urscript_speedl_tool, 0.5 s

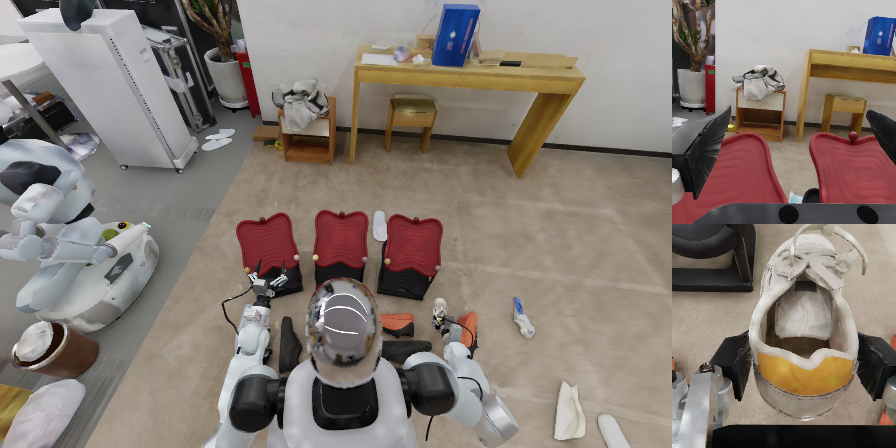R 543 1447 571, 12 60 79, 99 0 -15, 60. L -254 960 611, 12 -19 97, 99 -7 -13, 94. Camera 1557, 0 77 64, 100 0 0

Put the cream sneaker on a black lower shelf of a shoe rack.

speedl(in_tool([0.008, -0.008, -0.004, -0.02, 0.06, 0.01]), a=5) # right
rq_move(203) # right
speedl(in_tool([0.000, 0.000, 0.000, 0.00, 0.00, 0.00]), a=5) # left
rq_move(0) # left
